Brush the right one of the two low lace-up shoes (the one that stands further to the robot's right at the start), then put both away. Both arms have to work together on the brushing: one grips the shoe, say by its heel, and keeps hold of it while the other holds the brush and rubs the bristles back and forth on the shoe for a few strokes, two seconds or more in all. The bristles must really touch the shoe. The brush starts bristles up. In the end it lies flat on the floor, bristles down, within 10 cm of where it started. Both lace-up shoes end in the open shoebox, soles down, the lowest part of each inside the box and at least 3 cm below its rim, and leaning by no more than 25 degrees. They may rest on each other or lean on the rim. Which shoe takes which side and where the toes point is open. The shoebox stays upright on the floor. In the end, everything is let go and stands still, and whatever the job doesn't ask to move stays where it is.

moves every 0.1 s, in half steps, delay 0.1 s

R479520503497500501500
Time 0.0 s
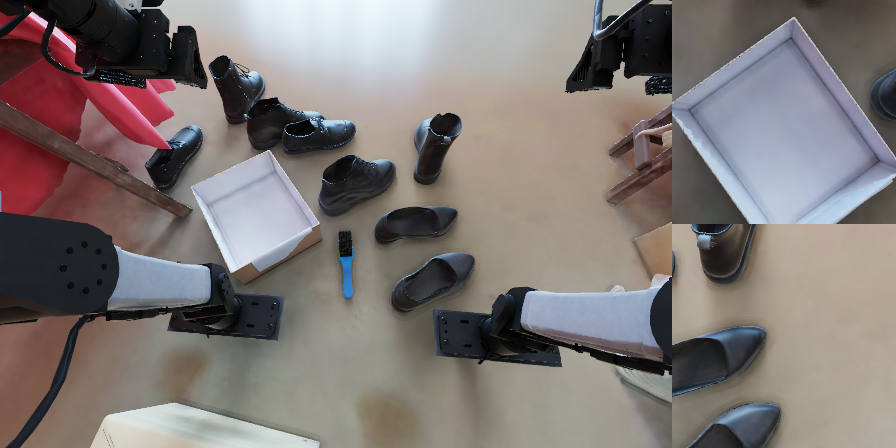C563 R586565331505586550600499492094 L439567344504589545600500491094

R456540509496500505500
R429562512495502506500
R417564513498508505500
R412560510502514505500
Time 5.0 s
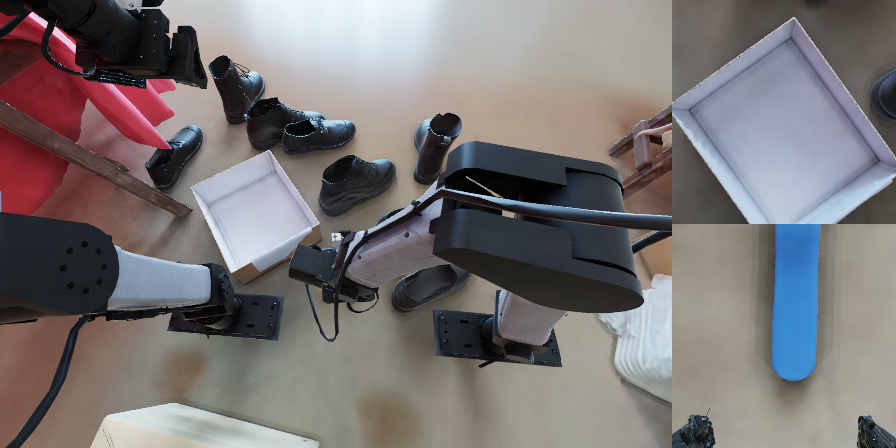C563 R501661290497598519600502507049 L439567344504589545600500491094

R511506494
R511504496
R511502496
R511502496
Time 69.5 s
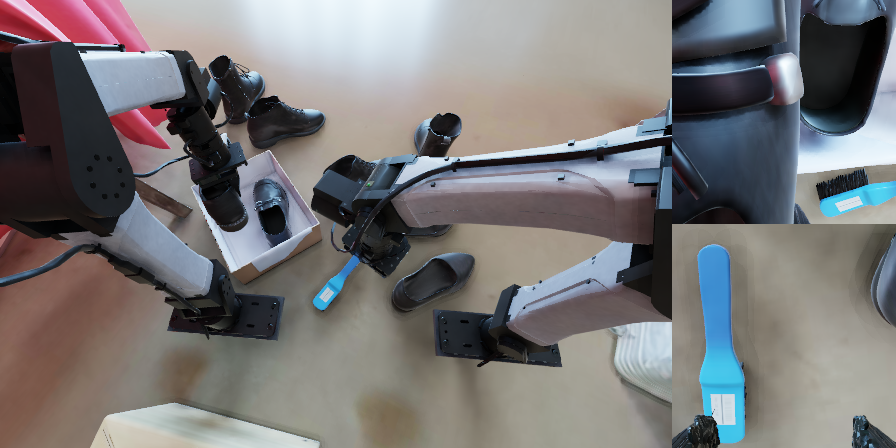C563 R514636299504600509579502439046 L444627333510598484592497540004

L504488477494498499497
L503488479
L502488481
L502488481
L500508489
L499526497498500499497
L496546505501500498497
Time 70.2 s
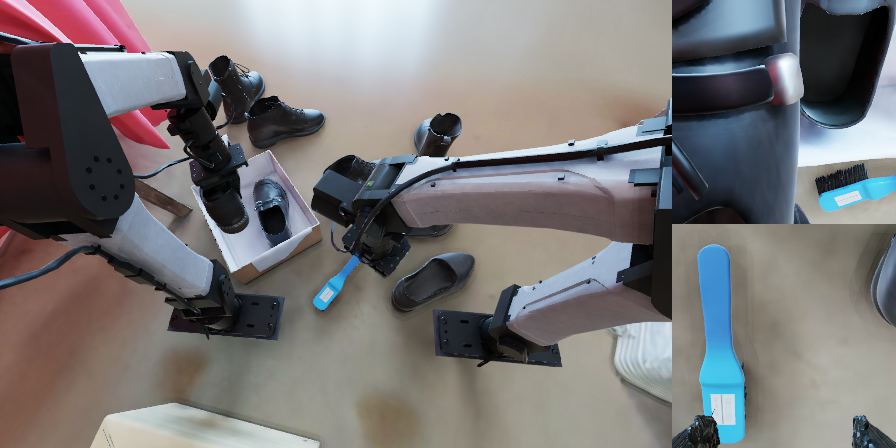C563 R514636299504600509579502439046 L445627332510598483591497540004

L493560516504500500497
L491570525
L488572527506502501497
L484572526
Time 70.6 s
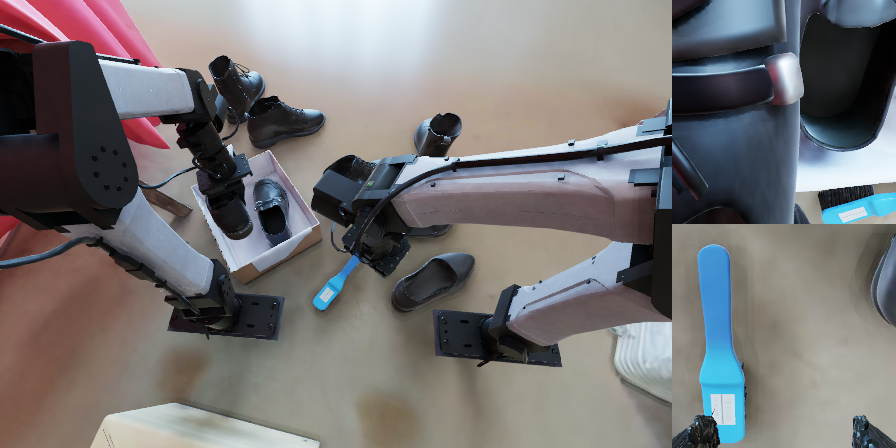C563 R514636299504600509579502439046 L445633332511598483591497540004

L481570522
L482566520505502502497
L483566519505502502497
L483562523511502505497
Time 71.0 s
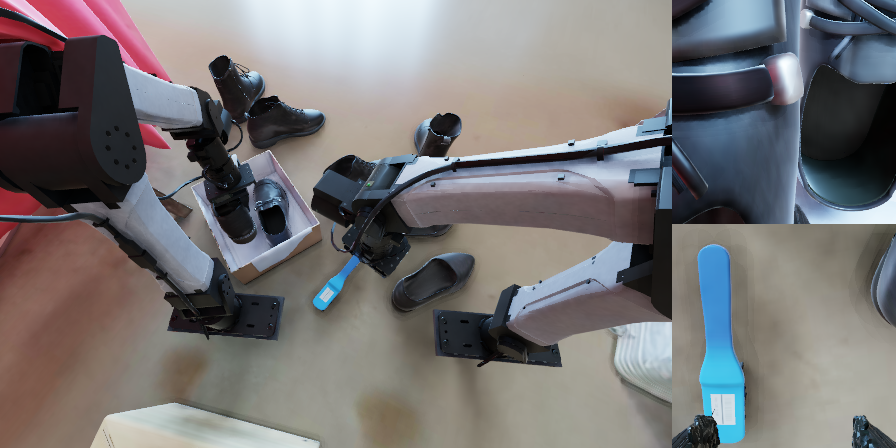C563 R514636299504600509579502439046 L444644334511598484591496542004

L479562526515502507497
L481558527522500510497
L480558530527500512497
L481554527535500516497
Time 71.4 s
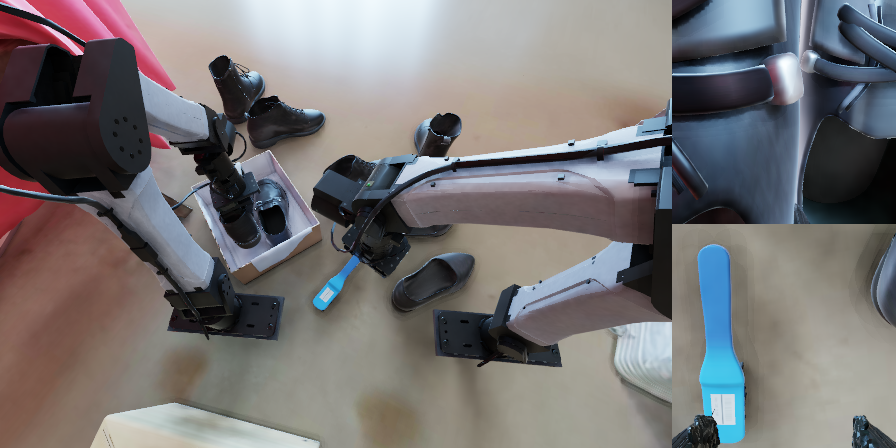C563 R514636299504600509579502439046 L444651334511599488591495542004

L482550525537498519497
L486544520539498520497
L491534520539498520497
L490524526539498520497
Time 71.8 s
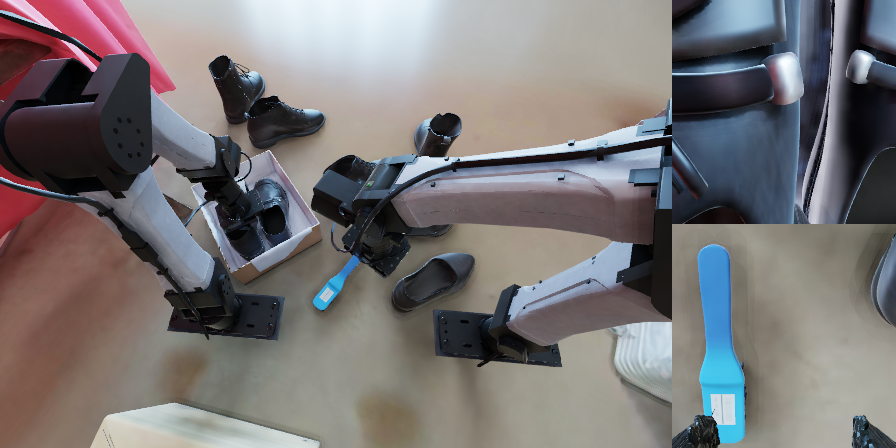C563 R514636299504600509579502439046 L444662330507600497591495541004

L490518533538498517497
L488518527530498516497
L488518521526498514497
L490518508517498512497
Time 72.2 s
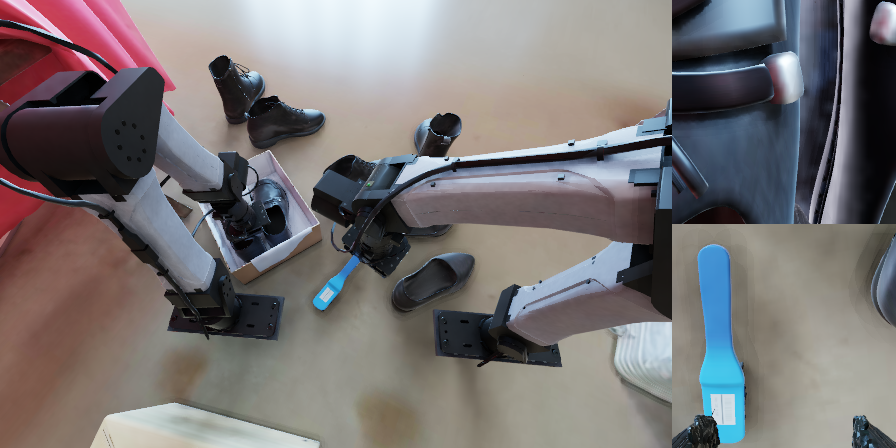C563 R514636299504600509579502439046 L445666328503600508592494540004

L490522498510498511497
L490518498507498510497
L489514500502498510497
L489510500501498507497
